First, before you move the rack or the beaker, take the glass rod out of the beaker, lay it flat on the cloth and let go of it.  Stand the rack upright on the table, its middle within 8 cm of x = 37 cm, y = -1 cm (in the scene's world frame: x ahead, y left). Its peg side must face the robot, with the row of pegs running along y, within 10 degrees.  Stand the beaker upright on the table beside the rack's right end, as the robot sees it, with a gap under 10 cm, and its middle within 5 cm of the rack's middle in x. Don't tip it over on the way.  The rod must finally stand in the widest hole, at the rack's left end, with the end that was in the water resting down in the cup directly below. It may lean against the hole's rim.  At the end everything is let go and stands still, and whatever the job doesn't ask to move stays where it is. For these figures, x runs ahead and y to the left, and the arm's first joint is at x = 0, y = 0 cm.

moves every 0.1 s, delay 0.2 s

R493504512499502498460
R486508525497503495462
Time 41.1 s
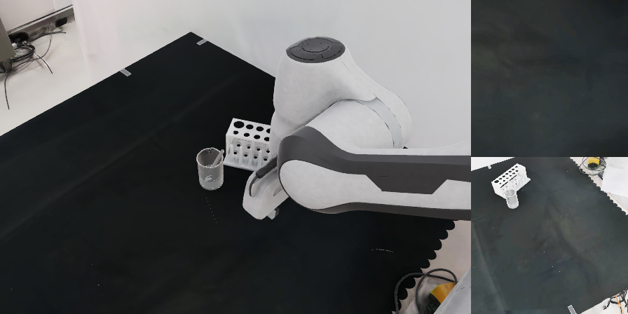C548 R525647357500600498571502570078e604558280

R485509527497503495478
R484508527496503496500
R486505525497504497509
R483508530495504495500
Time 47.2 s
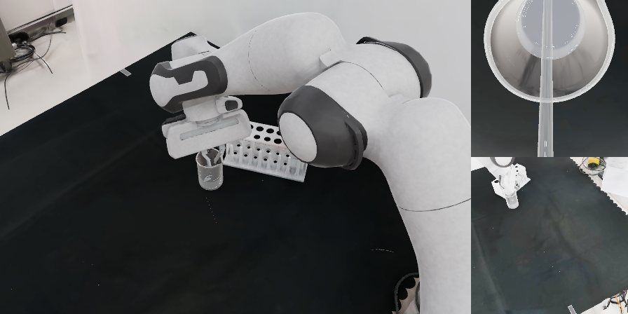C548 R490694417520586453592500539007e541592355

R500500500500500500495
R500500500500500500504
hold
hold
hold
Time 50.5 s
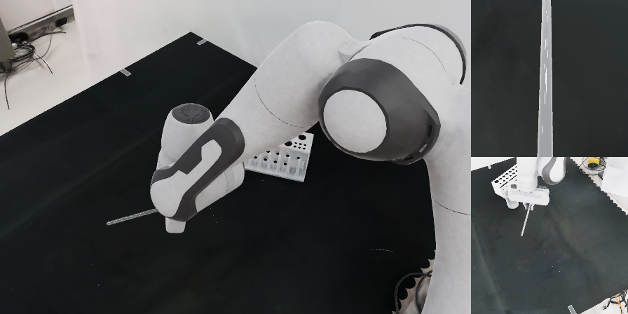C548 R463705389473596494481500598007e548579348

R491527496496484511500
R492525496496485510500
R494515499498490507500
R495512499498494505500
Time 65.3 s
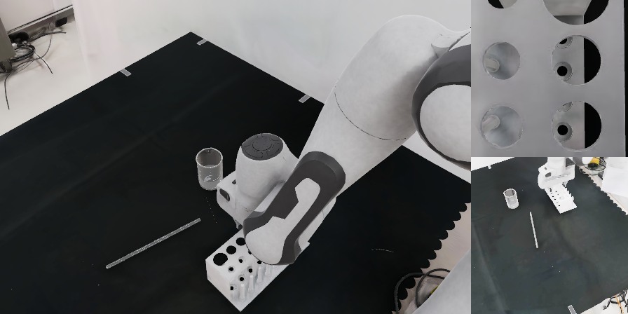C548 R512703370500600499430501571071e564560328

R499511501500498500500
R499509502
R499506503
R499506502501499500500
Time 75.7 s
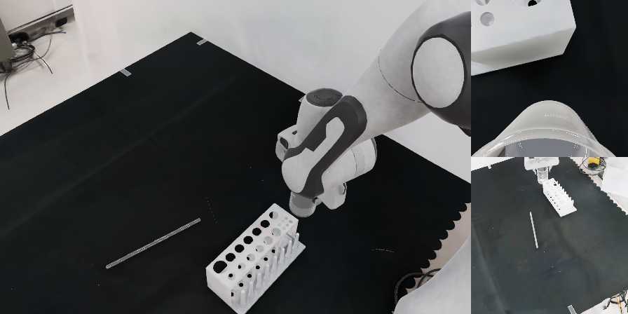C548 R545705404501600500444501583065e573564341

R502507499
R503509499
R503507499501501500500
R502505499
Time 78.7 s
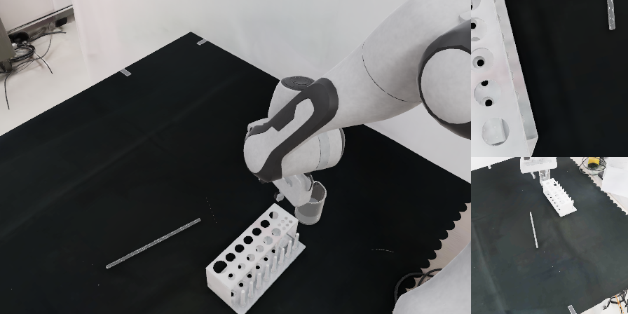C548 R518696398486599491446500584049e570562336

R464502495496500505500
R464502495496501505495
R463502494496501505494
R463502494497500505495
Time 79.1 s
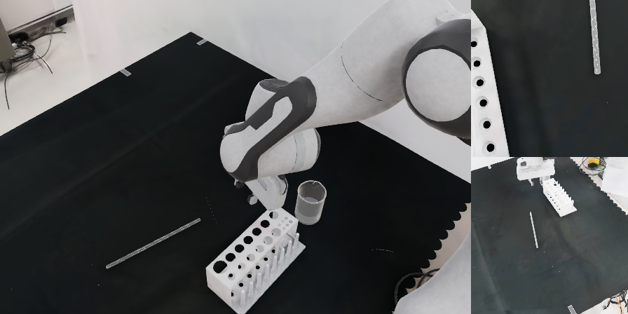C548 R504697396480597486446500584039e567566341

R464502494497500505506
R464501495497501505500
R464503494497501505500
R464505494497500505500
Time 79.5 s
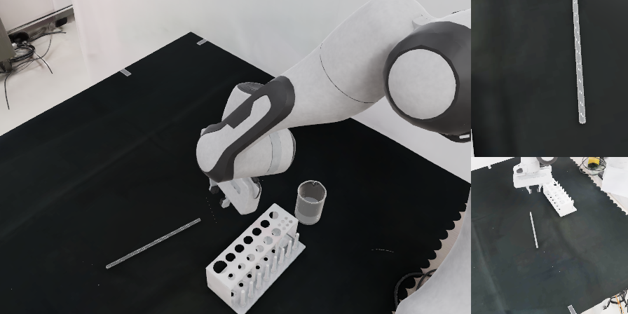C548 R489698394473595483446500584031e563570346

R464506493496500505500
R466509494496500506500
R467511493497500506500
R471513493497500505500
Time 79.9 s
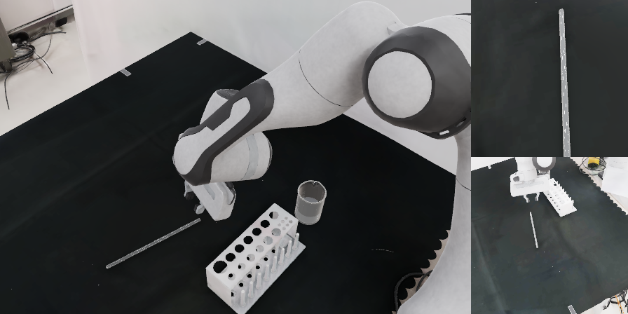C548 R474701391467592478446501584031e559576351

R480508495498500503500
R486507497498501502500
R490509496498501502500
R489512494498500503500
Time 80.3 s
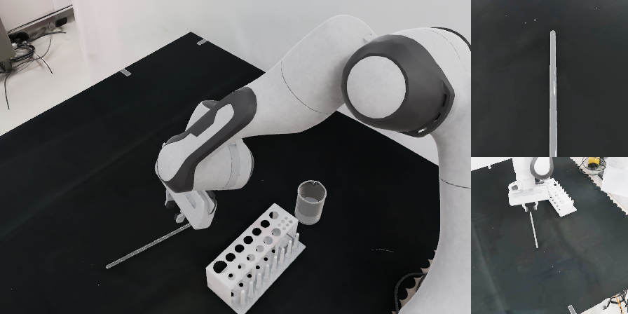C548 R466706389462589476446500584031e556582356

R490509496
R492504498
R493503498499500502500
R494505498
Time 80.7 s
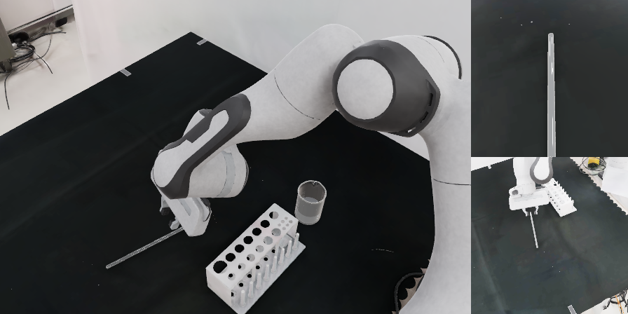C548 R462710387460588474446501584031e554586359

R495505499
R495503498499500502500
R494502498
R497502498
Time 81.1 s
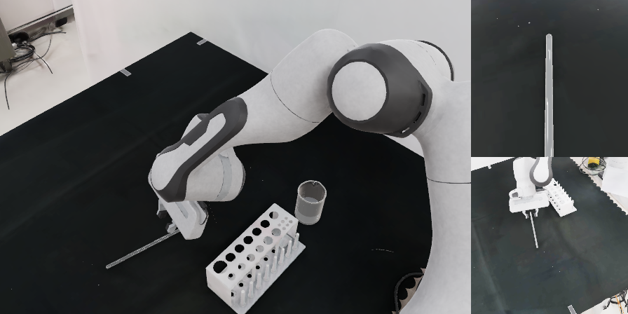C548 R460712386459587473446501584031e553588360

R498499500
R499497500
R499497500
R500498499
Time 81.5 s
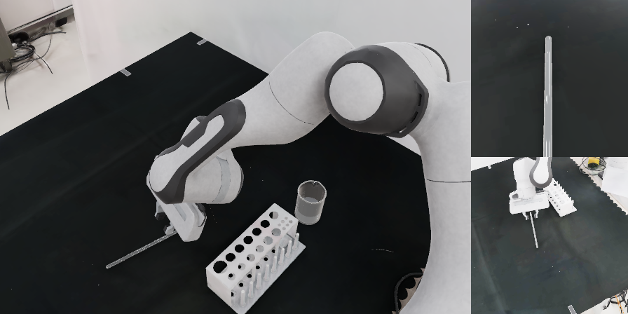C548 R459713386458587473446500584031e553589361

R500498499
R500498499
hold
hold
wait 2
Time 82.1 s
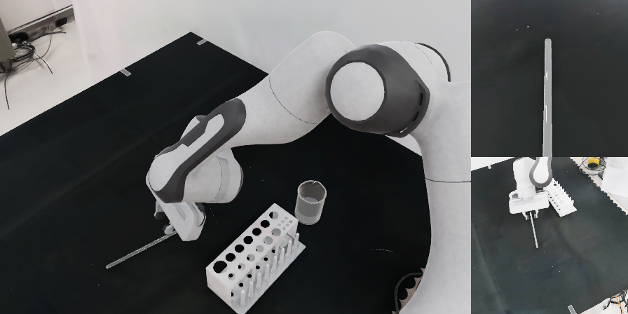C548 R459713386458587473446500584031e552590361

R494511496500500500494
R489520493500500500494
R489520494500500500495
R491516497501500500506
R493511499
R492514498
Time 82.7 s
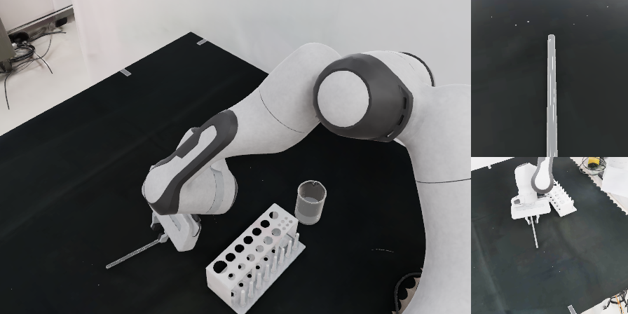C548 R456719383458586472446501584023e549595363

R493514497
R495510499
R496507500
R495508500
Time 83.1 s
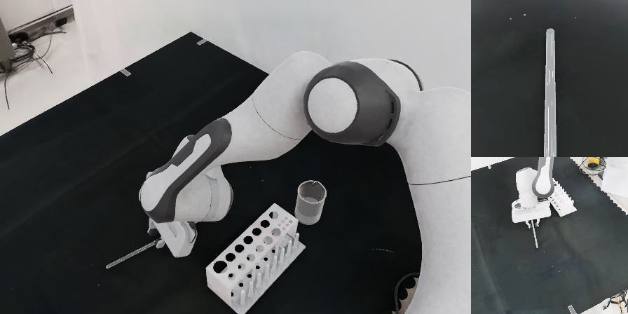C548 R454723382458586472446500584023e547598364

R496508500
R497507499
R497507499
R497505500500501499494
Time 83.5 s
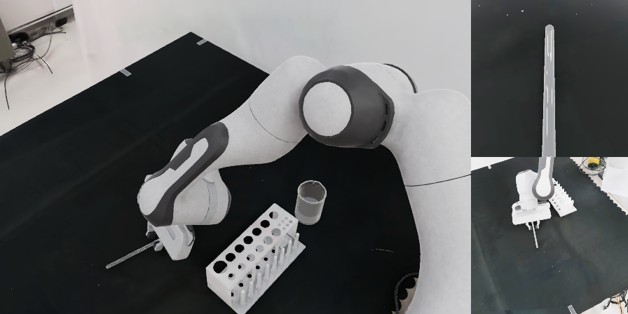C548 R453726381458586472446500584023e546600364

R498503501500501499494
R499501502501500500487
R500501501501500500492
R500501501500500500492
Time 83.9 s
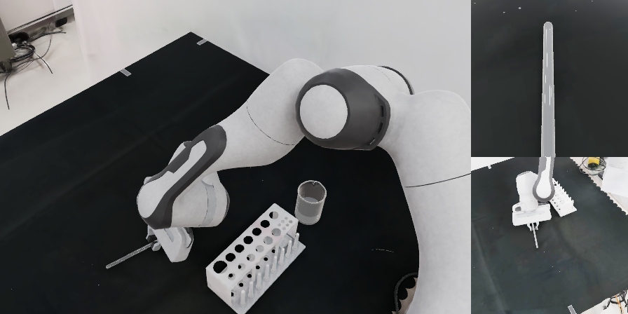C548 R452727381458586473446501584013e545601364

R500501500500500500495
R500501500500500500495
R500501500500500500495
R500501500500500500504
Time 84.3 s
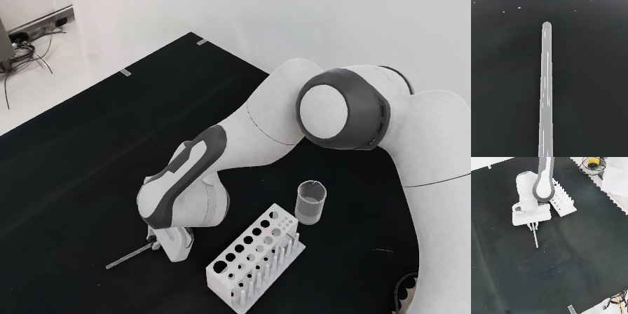C548 R452726381458587473446500584007e545600364

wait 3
R502485499502502496500
R505469497505504492500
R507457495508507487500
R507459493508509485500
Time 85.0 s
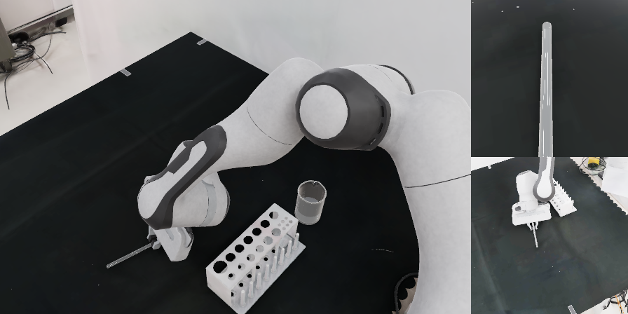C548 R453722382461589476449500586007e544596359

R509470496508509483500
R510473497508509483500
R511469496508509483500
R513467493507509483500
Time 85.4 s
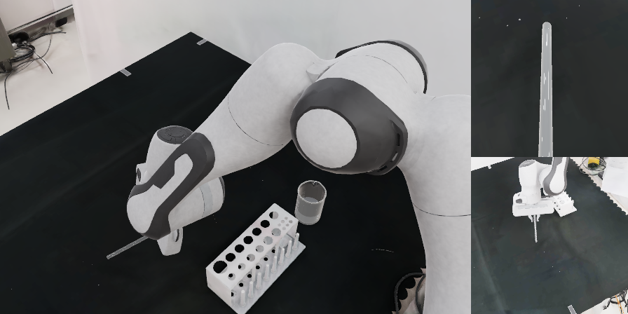C548 R456709379480598490460501592007e539580341

R515469493506510482500
R515470493506510482500
R516471491505509482500
R517472490505509483500
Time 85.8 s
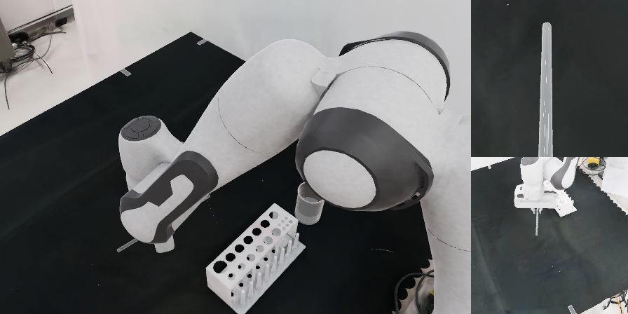C548 R462697376504600500473501596007e538573327

R519473490504509483500
R519474488503509483500
R520475486502510482500
R520476486502510483500
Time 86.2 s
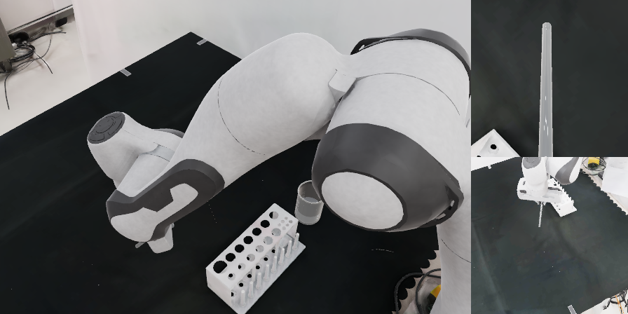C548 R470687372530595504486500599007e539569321

R522478486501509483500
R522480485500509483500
R523481484500509482500
R522483483499509483500
